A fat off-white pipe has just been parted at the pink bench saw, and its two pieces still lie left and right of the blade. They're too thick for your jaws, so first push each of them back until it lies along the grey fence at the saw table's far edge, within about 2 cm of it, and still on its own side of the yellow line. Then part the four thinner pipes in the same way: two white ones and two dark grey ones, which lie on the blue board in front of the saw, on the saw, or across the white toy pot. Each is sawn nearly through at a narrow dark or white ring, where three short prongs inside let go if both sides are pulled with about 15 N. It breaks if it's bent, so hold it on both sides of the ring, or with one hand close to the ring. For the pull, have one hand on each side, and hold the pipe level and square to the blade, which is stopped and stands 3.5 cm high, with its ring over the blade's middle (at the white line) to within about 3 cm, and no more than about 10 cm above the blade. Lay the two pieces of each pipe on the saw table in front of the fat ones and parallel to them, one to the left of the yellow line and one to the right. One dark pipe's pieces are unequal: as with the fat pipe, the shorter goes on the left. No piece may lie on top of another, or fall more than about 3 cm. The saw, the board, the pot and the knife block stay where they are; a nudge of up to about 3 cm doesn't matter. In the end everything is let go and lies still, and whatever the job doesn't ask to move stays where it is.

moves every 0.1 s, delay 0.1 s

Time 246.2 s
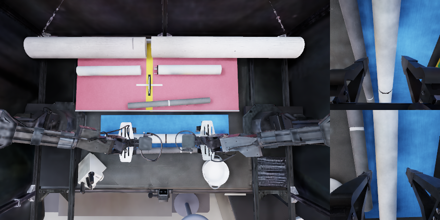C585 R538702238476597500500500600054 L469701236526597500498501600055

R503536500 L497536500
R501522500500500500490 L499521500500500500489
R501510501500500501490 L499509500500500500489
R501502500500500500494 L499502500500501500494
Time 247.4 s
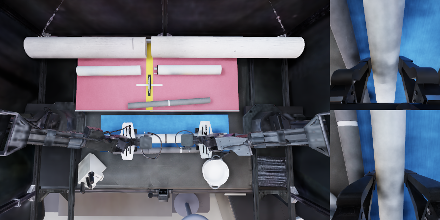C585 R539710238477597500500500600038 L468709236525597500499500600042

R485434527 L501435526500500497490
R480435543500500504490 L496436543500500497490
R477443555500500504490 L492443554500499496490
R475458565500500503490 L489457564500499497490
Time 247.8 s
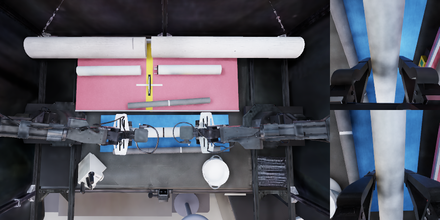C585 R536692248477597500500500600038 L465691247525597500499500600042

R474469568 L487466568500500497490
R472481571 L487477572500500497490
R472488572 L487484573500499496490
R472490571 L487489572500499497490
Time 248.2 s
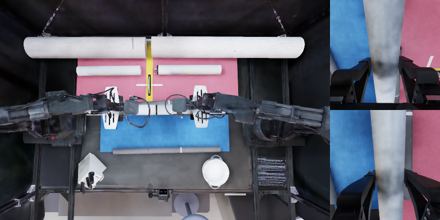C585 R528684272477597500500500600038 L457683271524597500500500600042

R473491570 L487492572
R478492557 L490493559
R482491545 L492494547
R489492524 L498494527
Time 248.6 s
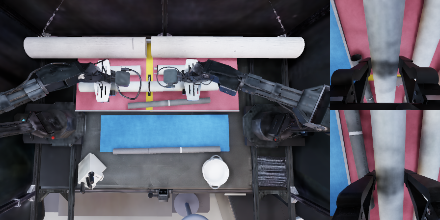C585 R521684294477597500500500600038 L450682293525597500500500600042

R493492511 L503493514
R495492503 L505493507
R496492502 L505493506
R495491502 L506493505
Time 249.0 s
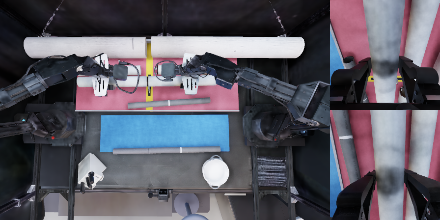C585 R520684298477597499500501600038 L449682297525597500500500600042

R495492501 L506493505
R495494501 L505496504
R496495499 L504497502
R495496498 L504497500
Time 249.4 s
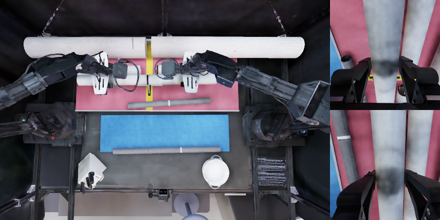C585 R520683300476597499500501600038 L449681299525597500499500600042

R496496498 L504497500
R496496497 L504497500
R502497499500501500490 L498500501500499501490
R508498501500502499490 L492501503500498501490
R513499501 L487501503
R519500502500502498490 L482501503500498502490
R524500502 L476502503500497502490
R530502503500501497490 L471504503500497503490
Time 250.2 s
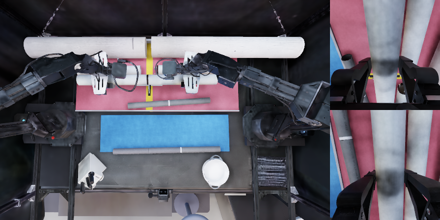C585 R520682299474597499501501600038 L449680298527596501500499600042

R535503502501500497490 L465505502500498503490
R540506502500499497490 L460507502499498503490
R535526506500500496490 L468527503498497503490
R520542504 L488543497498500502490
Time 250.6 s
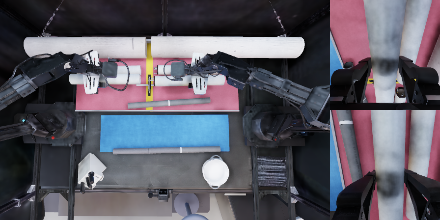C585 R528683299475597499500501600038 L441681300527596502499499600042

R511547501 L495548496498500502490
R509546501 L495545497
R507527503500501498514 L497526498499500501514
R505512505500501499511 L498511500499500501508
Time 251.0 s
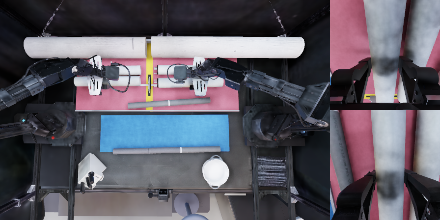C585 R530695299474597500500500600038 L440694300527596501499499600042

R506505503500500499510 L496505499499500501507
R507506503 L496504499
R508506502 L496503498
R507506501 L495503498
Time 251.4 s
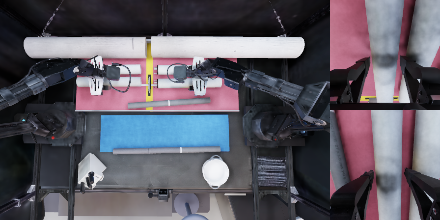C585 R529696300473596500500500600048 L441695301527596502499499600050

R507506501 L495503498
R507506501 L496503498
R507506500 L496503498
R505504499 L496503498
R504503500 L496503498
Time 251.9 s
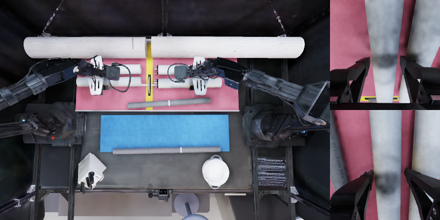C585 R530696300474597500500500600048 L440695301527596501499499600050

R502501500 L497503498
L499502499
hold
hold
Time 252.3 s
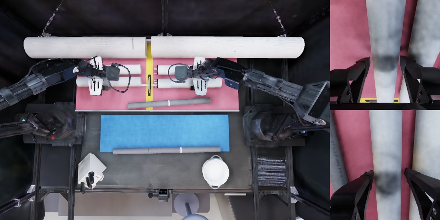C585 R531697300475597500500500600048 L439696300526597501499499600050

R499487501 L502486501
R497472502501500501500 L503472502501501499500
R494455502501500502493 L504455503502500497509
R492444500502501503493 L504445504502499497509
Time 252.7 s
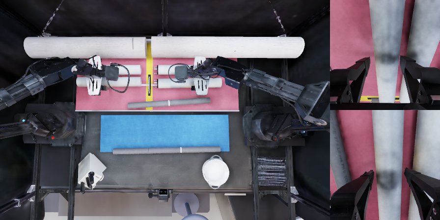C585 R532694300477597498499501600047 L439691300525597500500500600052

R479460480501499502500 L503445497501499491505
R466480460501496501500 L504448491501499486500
R457495445500494502500 L504454486501499482500
R454503442501493502500 L504459484500500482500
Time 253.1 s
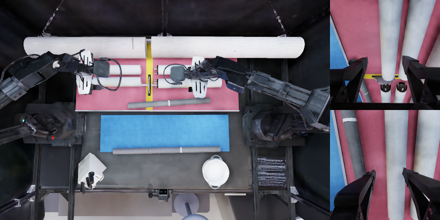C585 R526684292477597499498501600042 L439675297535594501499500600058

R468511460501496502500 L504471488499500486500
R478515475501497502500 L504482493499499491500
R489509490 L503491496499500495500
R495504495 L502496498
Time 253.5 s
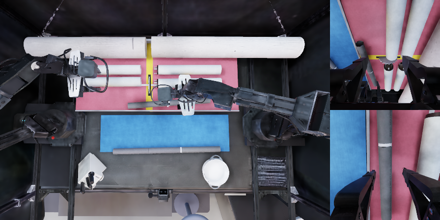C585 R516688279476597498492500600042 L440665294549587501499499600058

R497500497 L501499499
R498500498
R498499497 L501499499
R497499497
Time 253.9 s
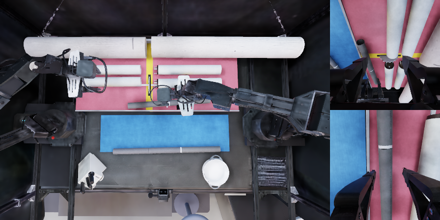C585 R516689279476597498493500600042 L440665294550587501500499600058

R499499498
hold
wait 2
R501513499499500499500
R502527498
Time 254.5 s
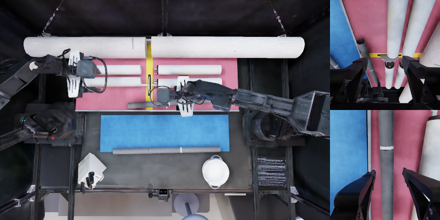C585 R515689278475597498493500600042 L441665294550586500500500600058

R503534498
R502533497
R502521498500499499487
R501511498500499499487
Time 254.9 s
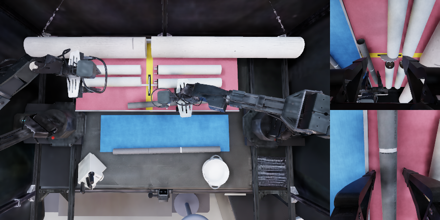C585 R516699278476597498494501600039 L441665294550586500500500600058

R501504499500499499493
R501503499
R501503499
R501503499
R500499500500500500470
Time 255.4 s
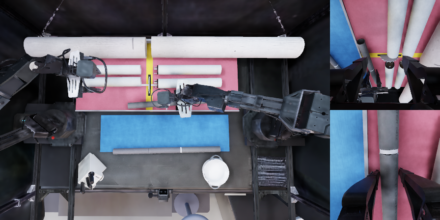C585 R516700278476597498493501600030 L441665294550586500500500600058

R498495501500500501470
R496480502500500502477
R494465503500500503477
R486450510501501503478
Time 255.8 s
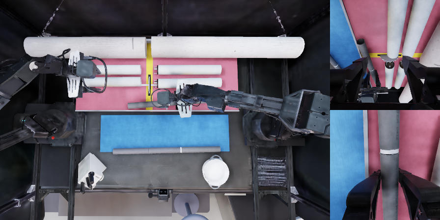C585 R516699278477597497493501600023 L440665294550586500499500600058

R478442517501502502490
R463453532501504502490
R452468544501506502490
R451487551500506501490 L508505506
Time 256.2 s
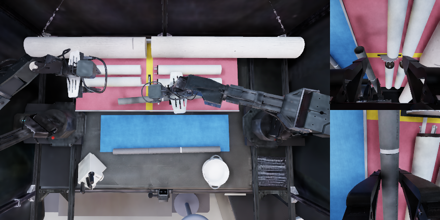C585 R507684283477597498494501600023 L440665294550586500499500600058

R453495551500506502490 L516510511
R471497538501504502490 L522515514
R488497523501502502490 L525516513
R495493511 L517509509
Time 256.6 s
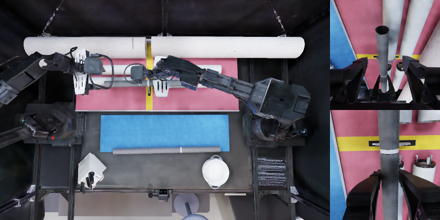C585 R494686297478597499499501600023 L444669297550587501498500600058

R497491507 L510502504
R498490507 L506497502
R498490505 L505497501
R498489506501501503490 L504496500
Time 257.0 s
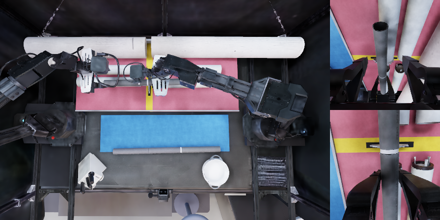C585 R493686297478598499499501600023 L447672299550587500498501600058

R498490506 L505496500
R499490505 L503497500
R498491504 L502498500
R498492502
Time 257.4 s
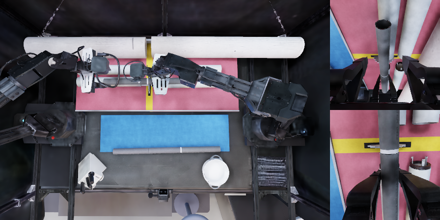C585 R493686299477597499500501600023 L448671299550586501499500600058

R499494500
R500494501
R500496500
R500498499
